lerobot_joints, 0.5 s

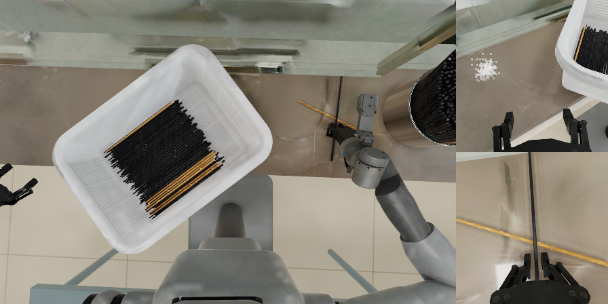R joints 1 67 -15 -121 115 43 -62, 406 -328 15, 49 -5 -87, -10 -99 0, 16. L joints 76 48 -83 -96 -48 22 -72, 252 543 167, 71 -39 -59, -46 -89 4, 72. Camera 295 -6 837, 3 2 -100, 1 -100 -2
{"right_j1.pos": 1.0, "right_j2.pos": 67.0, "right_j3.pos": -14.8, "right_j4.pos": -120.7, "right_j5.pos": 114.5, "right_j6.pos": 43.0, "right_j7.pos": -61.5, "right_grip.pos": 22, "left_j1.pos": 76.0, "left_j2.pos": 48.1, "left_j3.pos": -83.1, "left_j4.pos": -96.3, "left_j5.pos": -48.3, "left_j6.pos": 21.7, "left_j7.pos": -71.8, "left_grip.pos": 100}

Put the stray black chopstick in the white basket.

{"right_j1.pos": 0.5, "right_j2.pos": 66.9, "right_j3.pos": -14.8, "right_j4.pos": -120.6, "right_j5.pos": 113.9, "right_j6.pos": 42.8, "right_j7.pos": -60.7, "right_grip.pos": 0, "left_j1.pos": 76.0, "left_j2.pos": 48.1, "left_j3.pos": -83.1, "left_j4.pos": -96.3, "left_j5.pos": -48.3, "left_j6.pos": 21.7, "left_j7.pos": -71.8, "left_grip.pos": 100}
